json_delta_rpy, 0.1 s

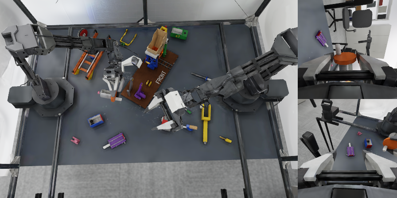R -172 -14 253, -34 86 -38, 92 39 5, 62. L -49 136 189, -96 -3 -27, -27 8 96, 55. Camera -319 -13 968, 30 1 -95, -2 -100 -1

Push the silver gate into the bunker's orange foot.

{"right": {"position": {"x": 5.0, "y": 9.7, "z": -4.6}, "rotation": {"roll": 1.5, "pitch": -0.1, "yaw": -2.0}, "grip": 1.00}, "left": {"grip": 0.23}}
